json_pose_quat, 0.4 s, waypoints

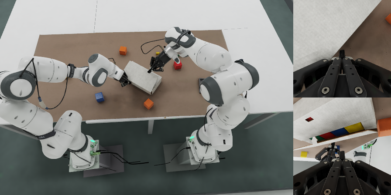R 413 -65 154, -32 70 -64, -91 -42 0, 0. L 388 78 58, 2 -51 -86, -100 -7 2, 1. Camera -234 -6 1111, 43 -3 -90, -5 -100 1
{"right": {"position": [0.413, -0.065, 0.154], "rotation": [0.227, -0.762, 0.490, 0.356], "gripper": 0.000}, "left": {"position": [0.388, 0.078, 0.058], "rotation": [0.186, 0.709, -0.654, 0.186], "gripper": 0.001}}

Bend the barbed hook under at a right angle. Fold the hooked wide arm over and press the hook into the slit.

{"left": {"position": [0.398, 0.070, 0.064], "rotation": [0.177, 0.708, -0.657, 0.191], "gripper": 0.000}}
